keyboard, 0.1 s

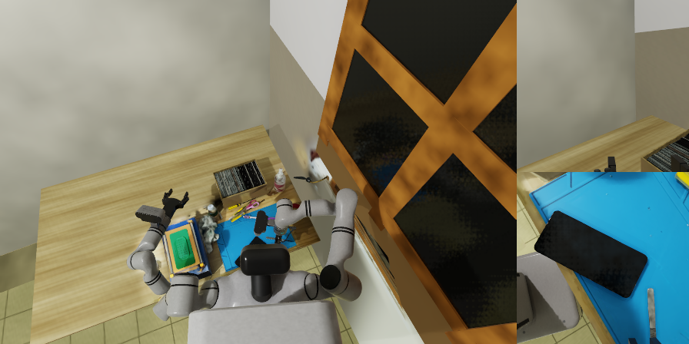R 51 1237 435, -5 100 1, 16 -1 99, 18. L -367 1041 570, 19 27 94, 98 4 -21, 64. Camera 1317, -2 84 54, 100 3 0

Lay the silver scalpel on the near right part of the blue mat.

R> d1 r3 s2
